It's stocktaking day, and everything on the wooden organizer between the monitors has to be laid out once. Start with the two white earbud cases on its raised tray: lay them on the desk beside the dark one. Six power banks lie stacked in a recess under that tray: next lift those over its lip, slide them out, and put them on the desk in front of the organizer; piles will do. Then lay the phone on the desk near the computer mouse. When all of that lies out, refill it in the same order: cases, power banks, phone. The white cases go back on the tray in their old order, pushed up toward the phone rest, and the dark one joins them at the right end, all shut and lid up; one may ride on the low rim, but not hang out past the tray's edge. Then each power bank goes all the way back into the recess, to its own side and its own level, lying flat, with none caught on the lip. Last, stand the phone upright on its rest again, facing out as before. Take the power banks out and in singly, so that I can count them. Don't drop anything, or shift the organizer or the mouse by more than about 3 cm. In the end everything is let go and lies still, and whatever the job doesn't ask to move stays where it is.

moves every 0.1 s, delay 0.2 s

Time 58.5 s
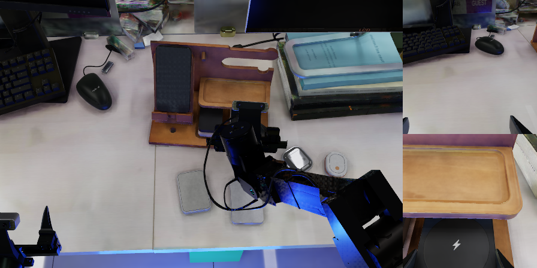C561 R531704371505553585600499495067 L423682314497525597600504502088

R500491502503501501490
R501493502
R501497501
hold
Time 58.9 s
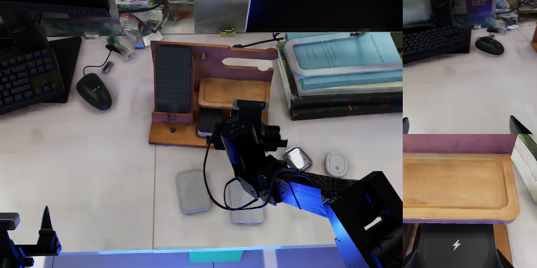C561 R530701372505551586600501494067 L423682314497525597600504502088

hold
hold
hold
hold
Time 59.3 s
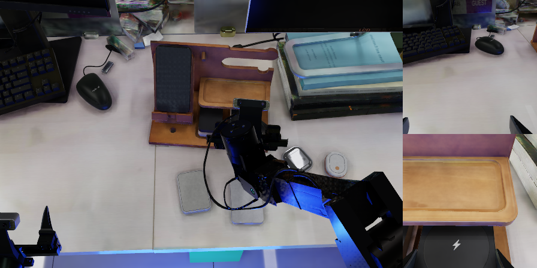C561 R531701372505551586600501494067 L423682314497525597600504502088

R500500488501501500490
R499499476
R497500461
R496502454500501501490
R496503448
R497504445499502500490
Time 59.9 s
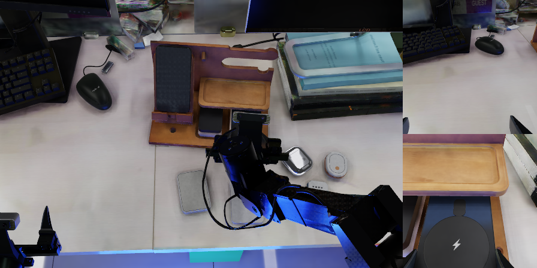C561 R530700359505550587600501494067 L423682314497525597600504502088

R501505443499500499490
R504508441498498498490
R506509444498497498490
R507508447499497498490
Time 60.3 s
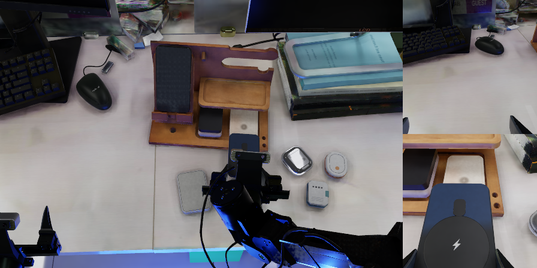C561 R528700337502549587600501497067 L423682314497525597600504502088

R508509461499499497490
R509511474499500497490
R509515487499501497490
R508518494499501496490
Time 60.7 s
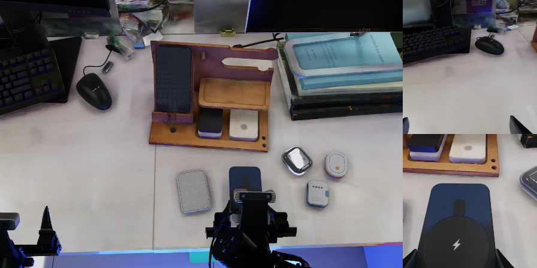C561 R529702322497550587600502502067 L423682314497525597600504502088

R506513498500501497490
R505507498
R505504499500501497515
R506505498499501496515
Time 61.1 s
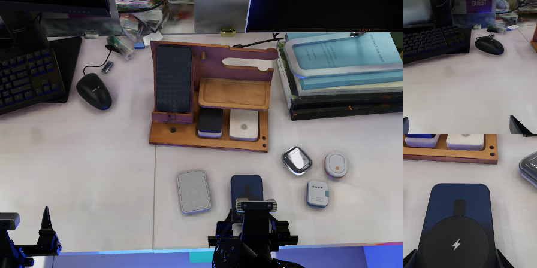C561 R529706321497550587600502502067 L423682314497525597600504502088

R506505498499501496511
R505508497497500496500
R504508497497500497500
R503506497
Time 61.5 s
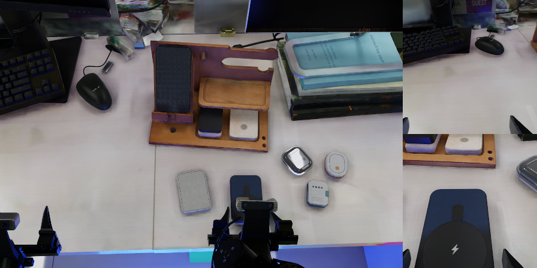C561 R530705321499549587600501501080 L423682314497525597600504502088

R500502498
R497500499499498501500
R496499500
R496499500
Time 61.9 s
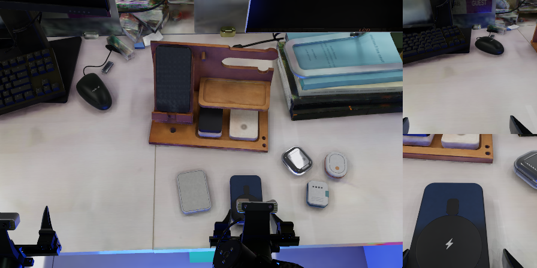C561 R530706320500550586600499500080 L423682314497525597600504502088

hold
hold
hold
hold
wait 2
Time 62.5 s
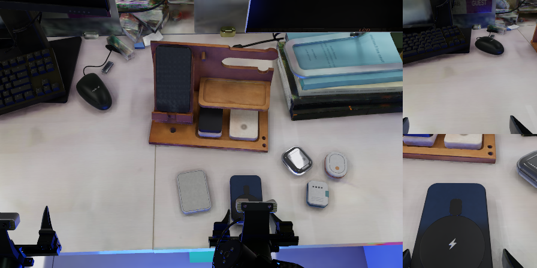C561 R530706320499550586600500501080 L423682314497525597600504502088

hold
hold
R500490501
R499481502
R496483508
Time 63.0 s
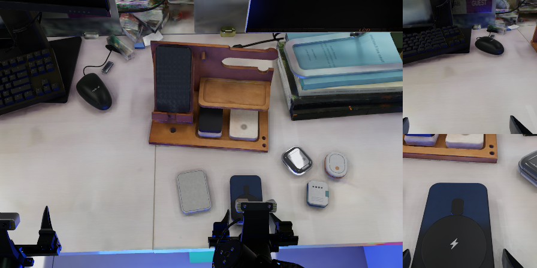C561 R530705320498550586600501502080 L423682314497525597600504502088

R495492513
R489497526499501498488
R483497538499501499488
R480496546500502500493
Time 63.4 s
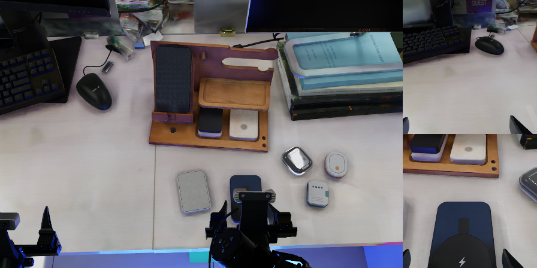C561 R527700326499551586600500501075 L423682314497525597600504502088

R479495548501502501500
R480496549501503500500
R480496550501503500500
R481497547500503500500
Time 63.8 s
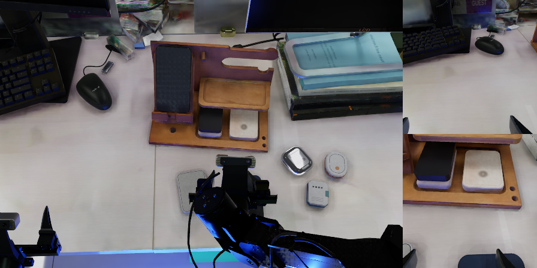C561 R519699344502550586600501497069 L423682314497525597600504502088

R482499543
R487500532
R491500523499501499500
R495500512
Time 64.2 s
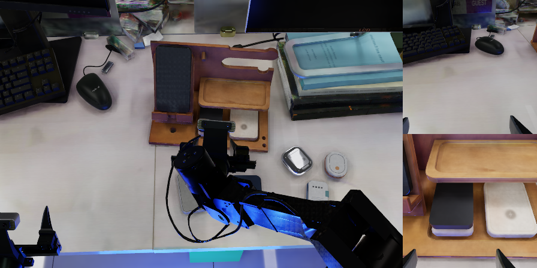C561 R511698361504550587600502494069 L423682314497525597600504502088

R499501504
hold
hold
hold
